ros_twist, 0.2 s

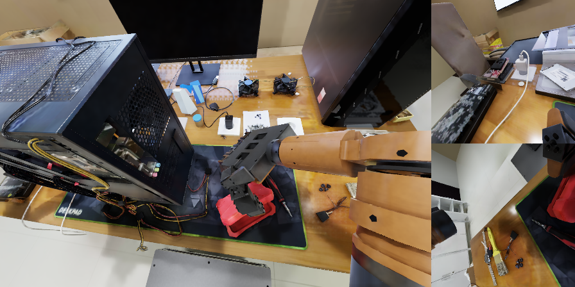R 380 -162 84, -56 -39 -73, -78 -5 62, 105, tips -94 -61 159, -144 -171 149, -120 -193 145, -37 -90 42, -19 -109 35. L 510 471 113, 53 48 -70, 82 -51 27, 97, tips -95 63 157, -137 165 150, -113 186 147, -37 90 43, -19 109 34. Camera 283 -124 499, 51 17 -84, 12 -98 -12

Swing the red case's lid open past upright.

right_twist: {linear: {x: 0.004, y: 0.000, z: 0.015}, angular: {x: 0.24, y: -0.30, z: 0.04}}
right_gripper: {position: 0.110}
right_thumb: {thumb_x: 0.000, thumb_y: 0.005, thumb_z: 0.003}
right_index: {index_x: -0.021, index_y: -0.021, index_z: -0.012}
right_middle: {middle_x: -0.021, middle_y: -0.022, middle_z: -0.013}
right_ring: {ring_x: 0.000, ring_y: 0.000, ring_z: 0.000}
right_little: {little_x: 0.000, little_y: 0.000, little_z: 0.000}
left_twist: {linear: {x: 0.000, y: 0.000, z: 0.000}, angular: {x: 0.00, y: 0.00, z: 0.00}}
left_gripper: {position: 0.096}
left_thumb: {thumb_x: 0.000, thumb_y: 0.000, thumb_z: 0.000}
left_index: {index_x: 0.000, index_y: 0.000, index_z: 0.000}
left_middle: {middle_x: 0.000, middle_y: 0.000, middle_z: 0.000}
left_ring: {ring_x: 0.000, ring_y: 0.000, ring_z: 0.000}
left_little: {little_x: 0.000, little_y: 0.000, little_z: 0.000}
